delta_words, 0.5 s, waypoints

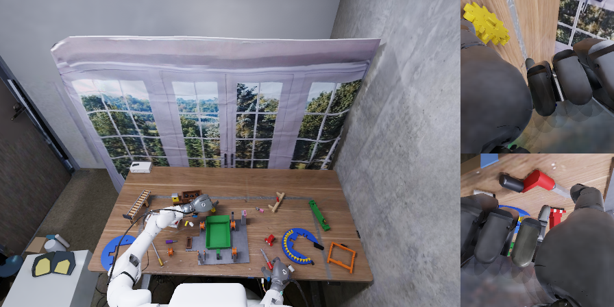R 174 1246 441, -24 91 34, -87 -5 -49, 37, tips -74 -138 227, -72 -184 229, -35 -148 128, -15 -150 123, 1 -156 117. L -142 1229 785, 5 72 69, 82 -42 38, 80, tips -67 126 221, -69 220 221, -27 155 120, -5 155 118, 13 161 109. Camera 1312, -1 71 70, 100 1 0

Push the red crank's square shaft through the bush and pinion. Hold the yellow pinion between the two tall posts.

R right 20 down 3 away 7 tipaway 1 cw 5 tipleft 2 open 2t500500500i500500500 L up 1 away 1 tipaway 0 open 2t500500500i500500500
